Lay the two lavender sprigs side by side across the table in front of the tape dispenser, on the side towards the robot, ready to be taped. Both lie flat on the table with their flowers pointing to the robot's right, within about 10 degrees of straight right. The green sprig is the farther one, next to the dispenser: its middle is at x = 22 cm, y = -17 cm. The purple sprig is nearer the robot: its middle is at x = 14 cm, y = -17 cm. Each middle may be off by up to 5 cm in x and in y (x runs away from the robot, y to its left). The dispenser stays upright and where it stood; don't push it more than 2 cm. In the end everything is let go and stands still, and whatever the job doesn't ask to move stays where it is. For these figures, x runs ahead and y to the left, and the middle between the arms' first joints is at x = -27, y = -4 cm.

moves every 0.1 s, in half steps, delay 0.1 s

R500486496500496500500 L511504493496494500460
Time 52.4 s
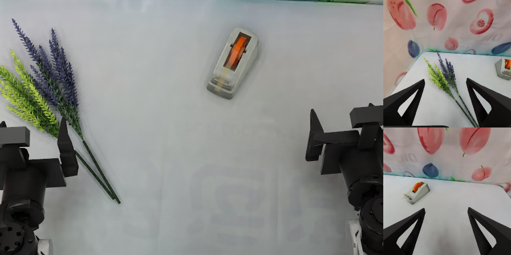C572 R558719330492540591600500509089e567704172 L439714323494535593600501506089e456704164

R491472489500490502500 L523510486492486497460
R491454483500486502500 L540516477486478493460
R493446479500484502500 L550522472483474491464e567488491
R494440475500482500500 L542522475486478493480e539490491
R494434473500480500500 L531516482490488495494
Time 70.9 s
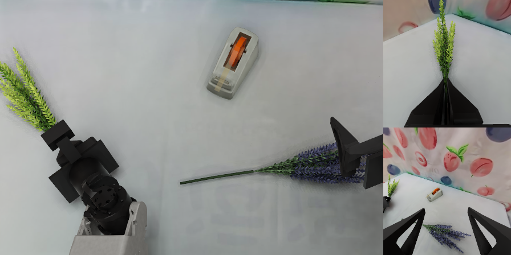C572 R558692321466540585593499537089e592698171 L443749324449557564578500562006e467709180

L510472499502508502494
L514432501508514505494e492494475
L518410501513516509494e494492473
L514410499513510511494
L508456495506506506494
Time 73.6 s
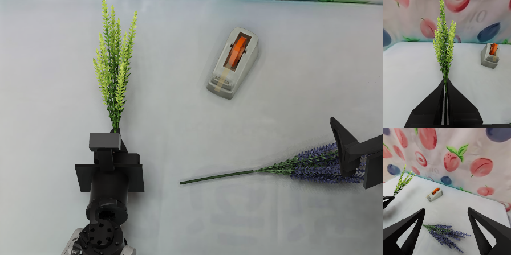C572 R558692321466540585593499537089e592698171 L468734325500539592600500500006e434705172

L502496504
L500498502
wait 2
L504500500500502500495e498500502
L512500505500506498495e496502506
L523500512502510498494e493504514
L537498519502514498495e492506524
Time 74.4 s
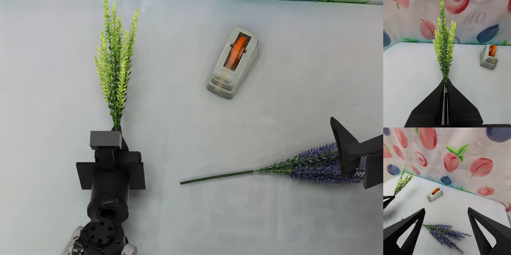C572 R558692321466540585593499537089e592698171 L469733326501538592600500499006e434706173

L548496524502520498495e490508531
L556492526504524498495e485510537
L560494526504526500495e481510543
L566496527504530500495e480510549
L572494527504532500495e480510555
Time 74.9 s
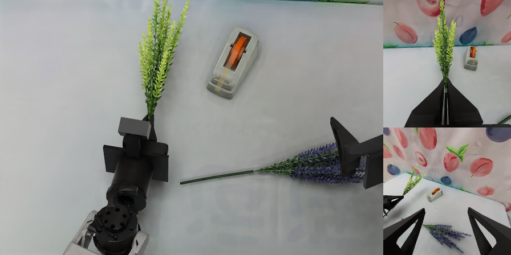C572 R558692321466540585593499537089e592698171 L484732331520536591598497479006e432708181

L572494525504534502495e478508561
L577494522502538502495e475508564
L573496519502538502495e475506566
L569500517502538504495e475504568
L565502511502538506495e473500568
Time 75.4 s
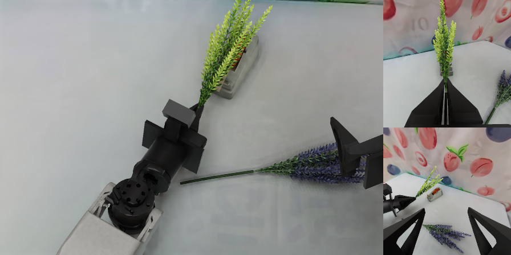C572 R558692321466540585593499537089e592698171 L505732335549534580586497449006e428710196

L562504506502538506495e473498570
L554508502501538508495e473496570
L544512501499538510495e473492570
L536512499499538510495e473490568
L528514498499536510495e473488566
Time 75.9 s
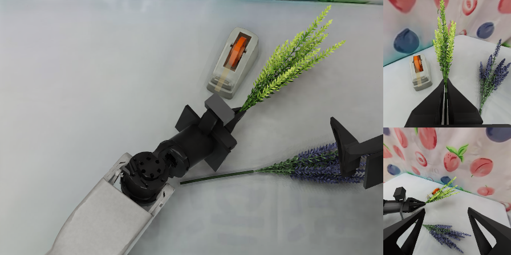C572 R558692321466540585593499537089e592698171 L522734334572537558563500422006e422709212

L520516495497534512495e473486564
L513518493497532512495e474484560
L504516496497528512495e476484556
L496518498495526512495e476482552
L494518496495524512495e478482549
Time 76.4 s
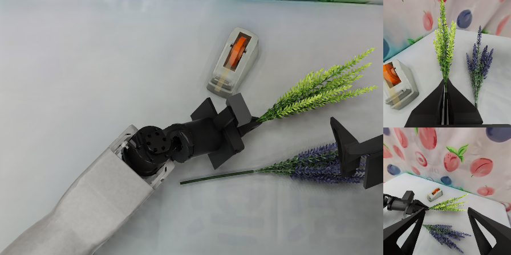C572 R558692321466540585593499537089e592698171 L528738330583545534537502407006e417706226

L490516497495520512495e481484543
L486514499497518510495e483484537
L486512499497514510495e486486531
L486512499497512508495e488488525
L488508499498510506495e491492517
